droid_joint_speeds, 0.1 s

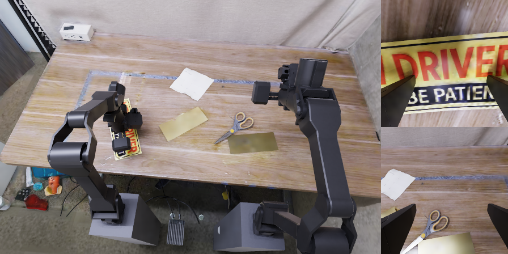R joints 1 70 74 -44 -1 1, 354 -246 277, 76 3 -65, 1 -100 -2, 86. L joints 4 99 58 -48 -1 78, 288 274 15, 1 1 -100, -96 -28 -1, 86. Camera -103 3 838, 48 1 -88, 7 -100 2

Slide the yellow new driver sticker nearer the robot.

[0.00, 0.00, 0.00, 0.00, 0.00, 0.00, 0.00, -0.12, -0.17, -0.19, -0.02, -0.01, -0.42, 0.00]
